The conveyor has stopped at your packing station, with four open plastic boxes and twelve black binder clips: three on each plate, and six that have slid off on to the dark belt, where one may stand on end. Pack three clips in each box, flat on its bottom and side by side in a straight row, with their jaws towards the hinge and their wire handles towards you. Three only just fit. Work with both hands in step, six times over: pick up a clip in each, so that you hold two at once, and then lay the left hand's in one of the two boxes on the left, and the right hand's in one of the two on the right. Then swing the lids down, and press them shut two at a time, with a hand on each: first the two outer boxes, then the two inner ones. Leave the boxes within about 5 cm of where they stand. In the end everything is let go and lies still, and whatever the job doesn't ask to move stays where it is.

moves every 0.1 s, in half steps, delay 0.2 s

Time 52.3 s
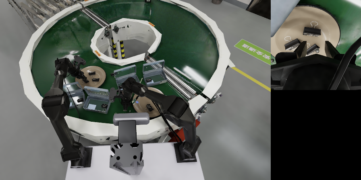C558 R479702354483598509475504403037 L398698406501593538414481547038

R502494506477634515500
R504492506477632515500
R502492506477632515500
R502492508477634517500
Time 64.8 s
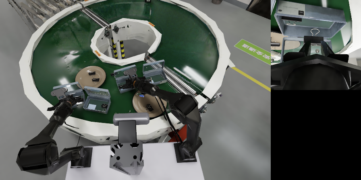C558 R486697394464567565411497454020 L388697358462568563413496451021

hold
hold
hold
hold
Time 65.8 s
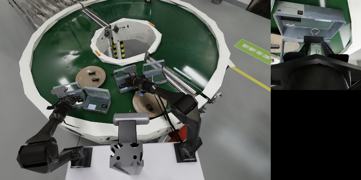C558 R486695395464570562411496454020 L388697359462572558413493452021

R498522508478496493490 L504510504478498493490
R498520506478496493490 L504508506478500493490
R498520504478496495490 L504508506480500491490
R498520504478498495490 L504508506482500491490
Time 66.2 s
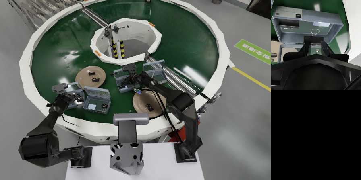C558 R486697397466578553412494453020 L387699359463580546413488452021

R498528502480500495490 L504514506484500493490
R498534502480500495490 L504522506486500493490
R498538500482500495490 L504524506488500493490
R500538498482500495490 L504522506488500493490
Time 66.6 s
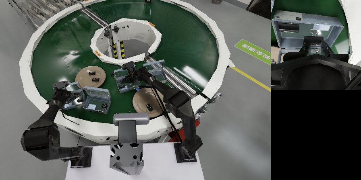C558 R485699398468584545412492453020 L387701360465587536413484453021

R498538496488500497490 L504522506492500496490
R496536494492500500490 L506524504
R496526494 L506516504
R494524496 L508514504
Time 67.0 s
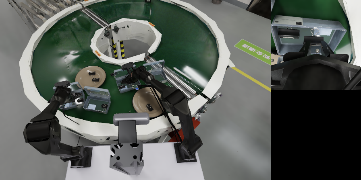C558 R485704398470587539412491453020 L387705360467590528413482455021

R494524494 L510514504506498498490
R494524494 L510514502506498498490
R490524492 L514512505
R486522489 L518510505
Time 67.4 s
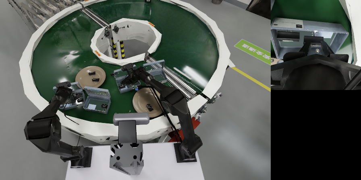C558 R485707399470587538412491453020 L387708360467590528413482454021

R488518489 L518506505
R490518490 L514506503
R492518490 L512506503
R492516490 L510504500
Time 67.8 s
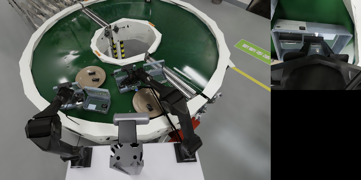C558 R484708399470587538412491453020 L388710361467590528413482454021

R494514490 L510502500
R494512490 L508502500
R494512492 L508500500
R494512492 L508500500
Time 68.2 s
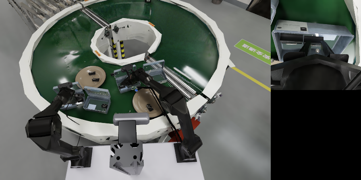C558 R484709398470587538412491453020 L389710361467590528413482454021

R496510492 L506500500
R498506496 L504498500
hold
hold
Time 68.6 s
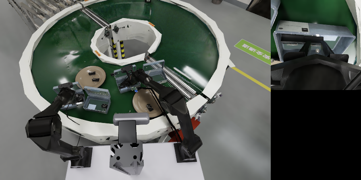C558 R483710398470588538412490453020 L389711361467590529413483454021

hold
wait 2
R500500500500500500514 L500498500500500498514
R500500500500500500509 L500498500500500498508
R500500500500500500506 L500498500500500500506
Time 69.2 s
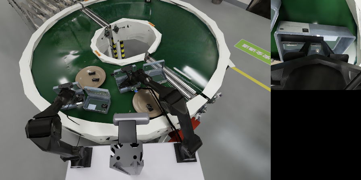C558 R483710397470588537412490453021 L389711361468590529413484454021

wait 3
R502490498 L500490500
R504482496 L502482498
R506468494 L504468498
R508456492 L508460496
